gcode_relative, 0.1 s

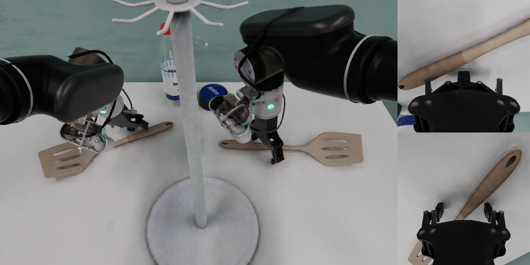R 573 -128 20, 10 -15 -98, 91 41 3, 70. L 665 190 17, 42 -7 -90, 16 99 0, 0. Camera 180 22 501, 68 0 -73, -4 -100 -4

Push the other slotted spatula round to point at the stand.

T1 G91 G1 X-0.1 Y0.0 Z-2.7 A0.0 B0.0 C0.0 S69.2
